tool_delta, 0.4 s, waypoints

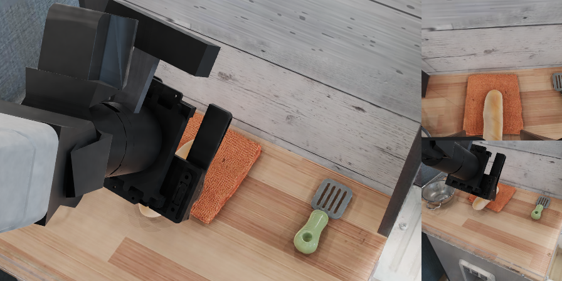R -47 552 365, 39 71 58, 84 -1 -55, 74. Camera 600, 0 81 59, 100 0 0

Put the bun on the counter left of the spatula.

R501499522499500501500
